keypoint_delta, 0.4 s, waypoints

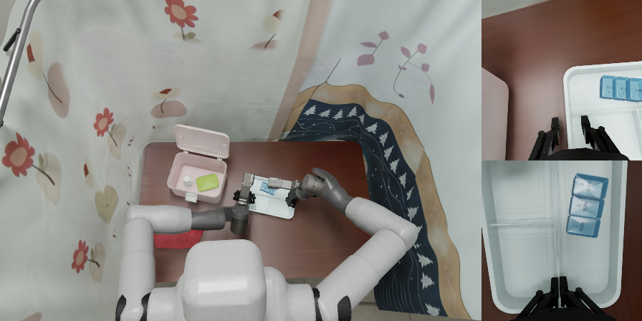R 213 1333 373, -24 97 5, 22 0 98, 2. L 35 1305 396, 13 76 63, 98 1 -21, 30. Camera 1355, 1 92 38, 100 -1 0

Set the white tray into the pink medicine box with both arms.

R500500499501500505499500496 L496505499505501498496501501
